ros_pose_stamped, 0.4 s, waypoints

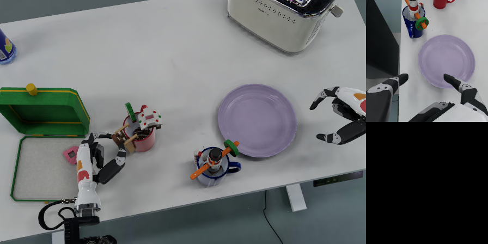R 403 -322 183, 7 67 -74, 100 -5 4, 55, tips -7 93 205, -9 170 212, -16 119 145, -37 124 145, -55 128 144. L 462 106 95, 51 -86 -6, 86 51 1, 23, tips -16 123 184, -11 174 184, 1 134 131, 21 141 129, 39 150 128. Camera 148 9 948, 37 -7 -93, -18 -98 0
right_pose: {position: {x: 0.4030, y: -0.3223, z: 0.1827}, orientation: {x: -0.670, y: -0.648, z: -0.277, w: 0.235}}
right_gripper: {position: 0.0551}
right_thumb: {thumb_x: -0.0073, thumb_y: 0.0928, thumb_z: 0.2051}
right_index: {index_x: -0.0089, index_y: 0.1704, index_z: 0.2116}
right_middle: {middle_x: -0.0161, middle_y: 0.1189, middle_z: 0.1447}
right_ring: {ring_x: -0.0365, ring_y: 0.1235, ring_z: 0.1448}
right_little: {little_x: -0.0549, little_y: 0.1281, little_z: 0.1442}
left_pose: {position: {x: 0.4622, y: 0.1061, z: 0.0950}, orientation: {x: 0.364, y: 0.631, z: -0.336, w: 0.597}}
left_gripper: {position: 0.0226}
left_thumb: {thumb_x: -0.0163, thumb_y: 0.1227, thumb_z: 0.1839}
left_index: {index_x: -0.0109, index_y: 0.1737, index_z: 0.1841}
left_middle: {middle_x: 0.0012, middle_y: 0.1342, middle_z: 0.1311}
left_ring: {ring_x: 0.0207, ring_y: 0.1410, ring_z: 0.1295}
left_little: {little_x: 0.0386, little_y: 0.1498, little_z: 0.1282}

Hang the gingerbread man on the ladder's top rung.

right_pose: {position: {x: 0.4030, y: -0.3224, z: 0.1825}, orientation: {x: -0.669, y: -0.649, z: -0.276, w: 0.234}}
right_gripper: {position: 0.0600}
right_thumb: {thumb_x: -0.0074, thumb_y: 0.0935, thumb_z: 0.2051}
right_index: {index_x: -0.0089, index_y: 0.1704, index_z: 0.2115}
right_middle: {middle_x: -0.0161, middle_y: 0.1190, middle_z: 0.1445}
left_pose: {position: {x: 0.4621, y: 0.1047, z: 0.0897}, orientation: {x: 0.364, y: 0.632, z: -0.335, w: 0.596}}
left_gripper: {position: 0.0000}
left_thumb: {thumb_x: -0.0163, thumb_y: 0.1224, thumb_z: 0.1839}
